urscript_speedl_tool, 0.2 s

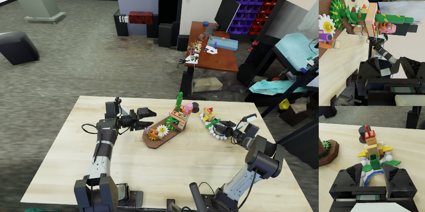R 434 804 505, -49 32 81, 87 23 43, 55. L -27 581 389, 91 25 32, 24 -97 7, 57. Camera 865, 2 78 63, 100 -2 0

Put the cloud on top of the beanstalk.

speedl(in_tool([-0.085, 0.018, -0.024, -0.02, 0.03, -0.27]), a=5) # right
rq_move(102) # right
speedl(in_tool([0.000, 0.000, 0.000, 0.00, 0.00, 0.00]), a=5) # left
rq_move(97) # left
